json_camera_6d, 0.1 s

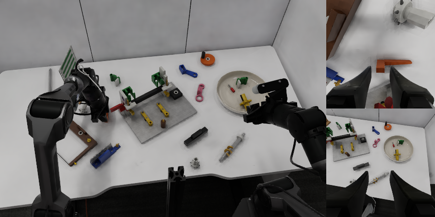R 261 -3 903, -22 -15 96, 96 -24 18, 39. L -217 24 1198, 16 57 81, 7 -82 57, 32. Camera 1039, 0 -57 -82
{"right": {"position": [0.261, -0.003, 0.903], "rotation": [-0.200, -0.960, -0.197, 0.955, -0.236, 0.179], "gripper": 0.039}, "left": {"position": [-0.217, 0.024, 1.198], "rotation": [-0.985, 0.034, 0.169, 0.069, -0.822, 0.566], "gripper": 0.032}}

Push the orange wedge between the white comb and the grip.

{"right": {"position": [0.262, -0.003, 0.903], "rotation": [-0.200, -0.960, -0.198, 0.955, -0.236, 0.179], "gripper": 0.040}, "left": {"position": [-0.213, 0.029, 1.204], "rotation": [-0.984, 0.021, 0.178, 0.085, -0.820, 0.566], "gripper": 0.033}}
